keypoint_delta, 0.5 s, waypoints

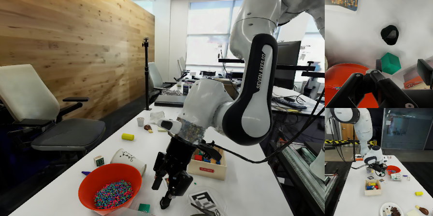R 1 371 335, -39 87 -30, 49 -7 -87, 58. Camera 430, 0 33 94, 100 -1 0

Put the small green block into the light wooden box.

R502496504482490505465479488
